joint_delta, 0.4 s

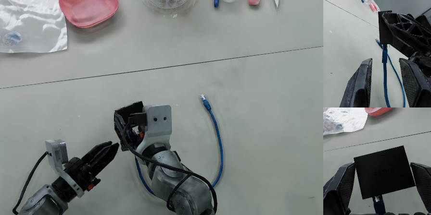R joints -32 3 6 -12 36 48 -21, 388 -13 94, 88 34 -35, 20 -91 -37, 64. L joints -17 11 9 -9 -52 50 -20, 329 35 80, 68 -73 -9, -43 -50 76, 31. Camera 94 -49 746, 42 -3 -91, -8 -100 0

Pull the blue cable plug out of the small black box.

R520509534483525449462460 L489479493508499496506499
